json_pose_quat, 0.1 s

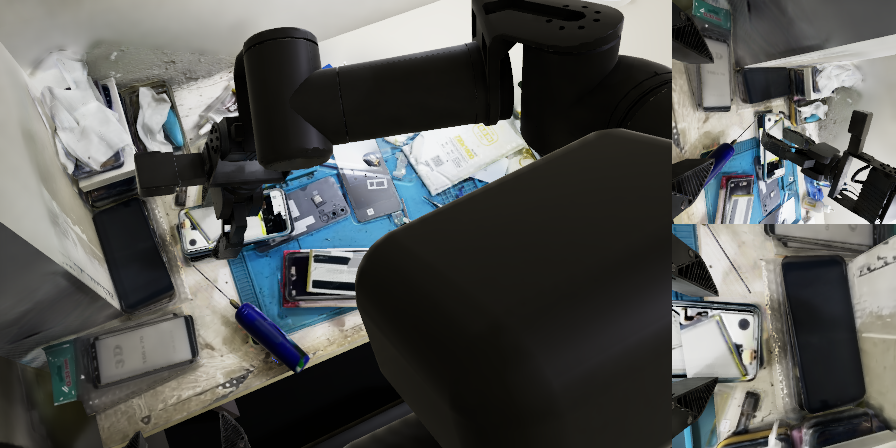R 429 139 28, 5 36 -93, 99 -14 0, 73. L 163 236 170, 85 -14 -50, -17 -99 0, 85. Camera 64 102 862, 33 -14 -93, -39 -92 0
{"right": {"position": [0.429, 0.139, 0.028], "rotation": [0.120, -0.743, -0.644, -0.139], "gripper": 0.073}, "left": {"position": [0.163, 0.236, 0.170], "rotation": [0.041, 0.862, -0.073, 0.499], "gripper": 0.085}}

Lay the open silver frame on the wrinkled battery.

{"right": {"position": [0.427, 0.138, 0.020], "rotation": [0.121, -0.742, -0.645, -0.138], "gripper": 0.054}, "left": {"rotation": [0.042, 0.862, -0.074, 0.499]}}
